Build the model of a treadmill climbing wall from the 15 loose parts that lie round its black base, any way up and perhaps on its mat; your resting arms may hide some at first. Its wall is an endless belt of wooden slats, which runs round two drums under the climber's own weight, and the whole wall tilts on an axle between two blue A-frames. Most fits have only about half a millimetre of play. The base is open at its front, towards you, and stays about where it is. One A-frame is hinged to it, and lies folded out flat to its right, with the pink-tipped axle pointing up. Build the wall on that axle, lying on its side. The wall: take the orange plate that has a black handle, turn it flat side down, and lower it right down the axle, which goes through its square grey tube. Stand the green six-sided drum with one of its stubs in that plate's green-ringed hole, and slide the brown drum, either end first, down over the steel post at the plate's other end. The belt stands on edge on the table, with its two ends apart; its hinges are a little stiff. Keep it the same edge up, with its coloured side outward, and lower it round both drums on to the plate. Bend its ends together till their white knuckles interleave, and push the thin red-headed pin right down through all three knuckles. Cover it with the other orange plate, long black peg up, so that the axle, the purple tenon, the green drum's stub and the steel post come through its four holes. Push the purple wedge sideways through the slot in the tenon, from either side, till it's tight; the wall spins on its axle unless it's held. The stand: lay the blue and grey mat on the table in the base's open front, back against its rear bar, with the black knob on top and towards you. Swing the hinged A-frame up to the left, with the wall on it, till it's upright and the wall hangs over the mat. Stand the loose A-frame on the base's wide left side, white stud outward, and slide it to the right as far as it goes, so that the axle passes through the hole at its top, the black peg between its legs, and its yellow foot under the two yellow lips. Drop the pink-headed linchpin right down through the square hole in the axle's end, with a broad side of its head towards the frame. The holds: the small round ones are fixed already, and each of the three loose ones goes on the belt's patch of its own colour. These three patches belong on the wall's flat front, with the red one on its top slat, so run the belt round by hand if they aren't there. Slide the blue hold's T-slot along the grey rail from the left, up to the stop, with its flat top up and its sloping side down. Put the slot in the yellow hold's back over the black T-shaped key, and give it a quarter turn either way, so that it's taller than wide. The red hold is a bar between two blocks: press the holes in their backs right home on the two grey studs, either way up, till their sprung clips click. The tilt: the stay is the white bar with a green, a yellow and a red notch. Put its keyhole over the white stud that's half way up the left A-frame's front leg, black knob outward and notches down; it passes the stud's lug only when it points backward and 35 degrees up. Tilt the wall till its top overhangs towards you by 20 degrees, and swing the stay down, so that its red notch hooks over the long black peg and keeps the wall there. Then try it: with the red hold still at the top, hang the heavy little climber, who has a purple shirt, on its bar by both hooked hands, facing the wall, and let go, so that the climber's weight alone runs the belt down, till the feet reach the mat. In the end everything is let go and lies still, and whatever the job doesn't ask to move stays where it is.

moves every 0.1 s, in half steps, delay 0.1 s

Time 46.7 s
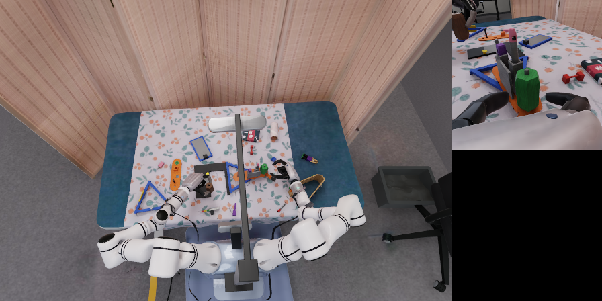C563 R558817385409528530532504595046e615745309 L477810360585550483520501598036e396746283

L560478538500508500490
L556480539500506500490
L556480537500506500490
L558478539500506500490
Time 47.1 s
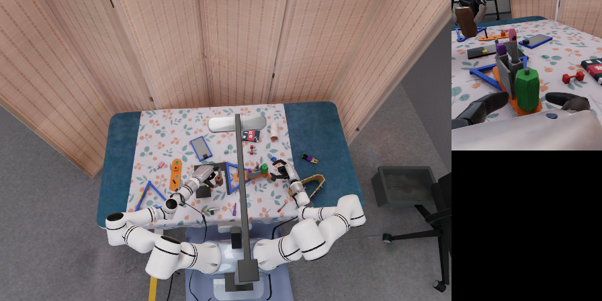C563 R558817385409528530532504595046e615745309 L489806368584550478524501597036e400742300

L561478535500508500490
L559480534501508497490
L552482532
L545484526500504500490e537476550
